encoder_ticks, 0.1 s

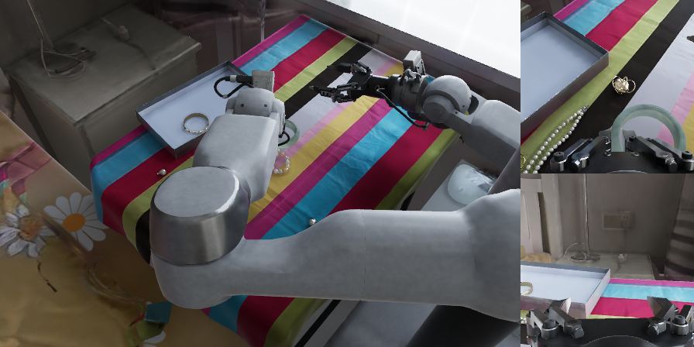R joints -76 80 32 115 8 -24 -7, 544 -202 112, 96 15 -24, 16 -99 0, 88. L joints -25 -53 79 -94 -88 28 -3, 559 -19 63, 36 -53 -77, -82 -57 1, 11. Camera 79 547 841, 41 -46 -79, -75 -66 0
1185,2958,2407,3361,2135,1773,1974,88,1762,1442,2951,984,1051,2363,2016,11

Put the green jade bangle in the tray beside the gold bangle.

1185,2958,2407,3361,2135,1773,1974,88,1770,1371,2930,1125,1020,2372,2025,0
